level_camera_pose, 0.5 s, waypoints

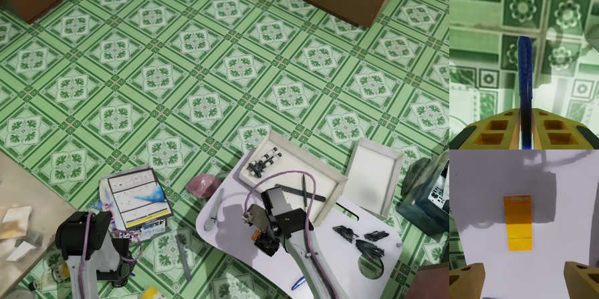R 137 960 168, -7 100 7, 59 -2 81, 62. L -375 1261 95, -17 98 9, 49 0 87, 8. Camera 1321, 0 91 42, 100 0 0
R534740292493600507559498581062 L406815274483598509549500587008

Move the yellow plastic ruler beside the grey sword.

R533763291492600505558501582061 L406815274483598509549500587004
